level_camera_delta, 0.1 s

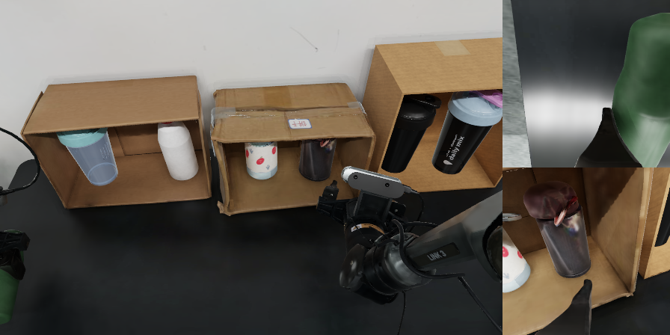R 177 539 435, 17 38 91, 96 13 -23, 83. L -416 554 296, 5 100 -6, 99 -4 14, 47. Camera 635, -2 73 68, 100 3 0

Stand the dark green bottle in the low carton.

R523501488491501508499 L527486521509501499483
